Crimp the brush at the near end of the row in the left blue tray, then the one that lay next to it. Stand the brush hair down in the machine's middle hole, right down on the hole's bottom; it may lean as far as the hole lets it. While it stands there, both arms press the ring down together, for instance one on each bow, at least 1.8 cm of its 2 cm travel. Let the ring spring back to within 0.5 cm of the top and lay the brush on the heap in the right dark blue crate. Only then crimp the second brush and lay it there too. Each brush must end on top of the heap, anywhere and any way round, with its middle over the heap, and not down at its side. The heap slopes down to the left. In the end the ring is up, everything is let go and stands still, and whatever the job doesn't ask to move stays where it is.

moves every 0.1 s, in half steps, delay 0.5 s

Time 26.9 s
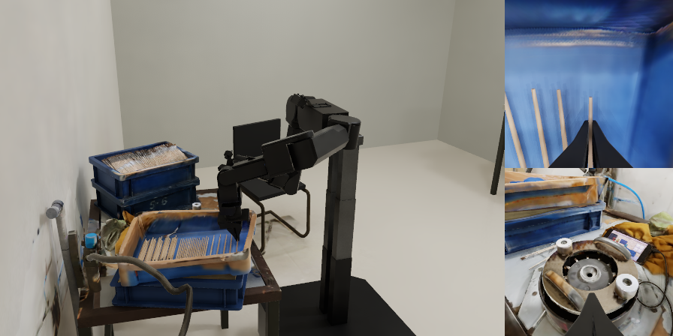C520 R466690728447526419416499555000e539715815 L489698625514598512599486496003e540609624

L497440503507502525498
L493460509506502516498
L495470503503500511498e519482499
L496476501502500507498e512484501
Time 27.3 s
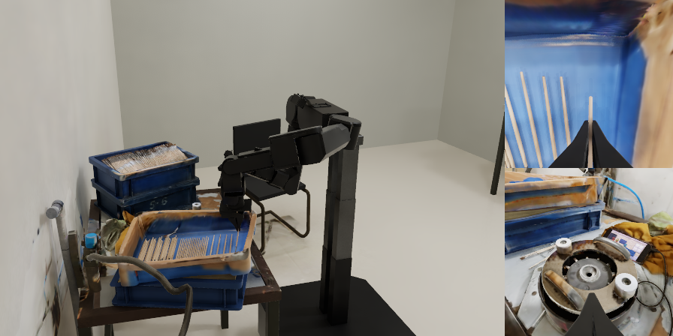C520 R466690728447526419416499555000e539715815 L489687625506599515600495495003e547604621

L499478496
L499484498
L497484497
L498486499
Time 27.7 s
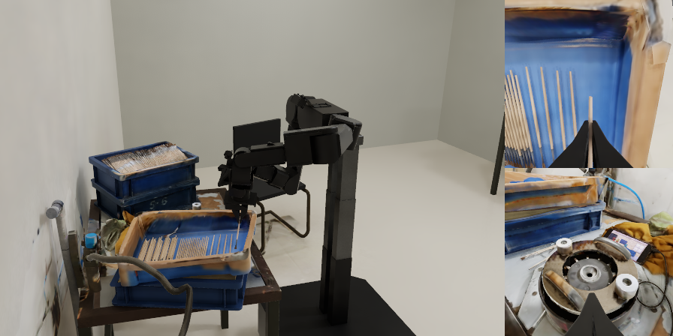C520 R466690728447526419416499555000e539715815 L489680626493598520600508495003e556603618

L499490498
L501494498
L501496498
hold
